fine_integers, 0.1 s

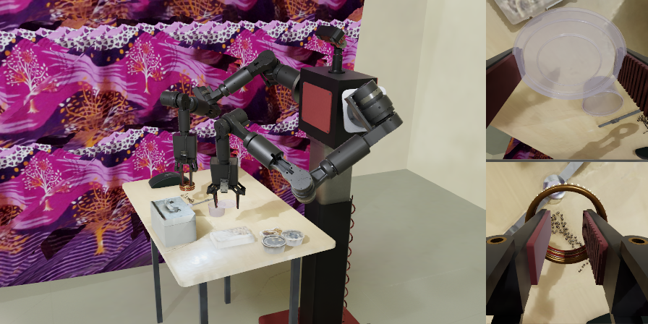R 515 -177 93, 0 0 -100, 90 -44 0, 27. L 432 117 109, -15 -31 -94, 91 -42 0, 72. Camera 939 1675 880, -32 -88 -34, -94 34 0
51461,-17697,9318,26628,16665,0,2724,43194,11657,10950,24621,15684,-4424,7190

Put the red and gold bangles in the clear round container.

48235,-12502,10054,26468,16863,-46,3752,43195,11658,10948,24618,15674,-4447,6851
